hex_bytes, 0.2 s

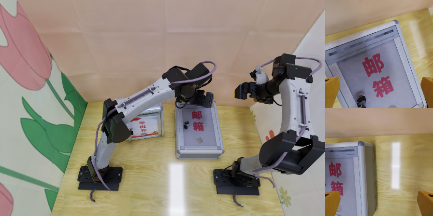R 349 632 441, -24 91 34, 96 27 -3, 84. L 137 656 442, 39 88 28, 89 -27 -37, 94. Camera 873, -2 85 53, 100 2 0

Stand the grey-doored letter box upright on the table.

7AE8069118F177086422979D7458AE86477B720000
